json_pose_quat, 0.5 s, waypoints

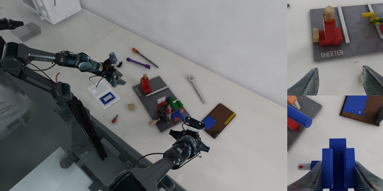R 231 -285 126, 57 12 -81, 22 -97 2, 34. L 247 154 166, 59 -38 -71, -47 -88 8, 55. Camera -153 -356 907, 44 39 -81, 67 -75 0
{"right": {"position": [0.231, -0.285, 0.126], "rotation": [0.026, -0.945, -0.110, -0.307], "gripper": 0.034}, "left": {"position": [0.247, 0.154, 0.166], "rotation": [0.128, 0.902, -0.208, 0.356], "gripper": 0.055}}

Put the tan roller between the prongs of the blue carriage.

{"right": {"position": [0.327, -0.238, 0.203], "rotation": [0.100, -0.879, 0.021, -0.467], "gripper": 0.000}, "left": {"position": [0.191, 0.108, 0.068], "rotation": [0.153, 0.862, -0.333, 0.351], "gripper": 0.056}}
